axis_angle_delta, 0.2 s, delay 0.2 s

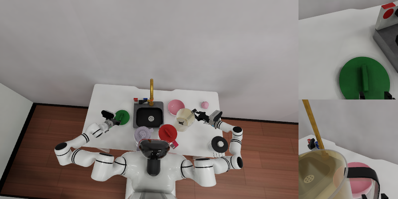R 410 -326 171, 56 61 -56, 67 -73 -12, 28. L 348 302 98, 48 -17 -86, -34 -94 0, 40. Camera -23 16 1345, 42 2 -91, 5 -100 0

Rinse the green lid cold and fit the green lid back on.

right position: -3.2 -3.7 3.3; rotation: 0.33 -0.37 -0.87 0.7; gripper: 3.0
left position: 0.0 0.3 0.0; rotation: 0.22 0.62 0.75 0.7; gripper: 4.0
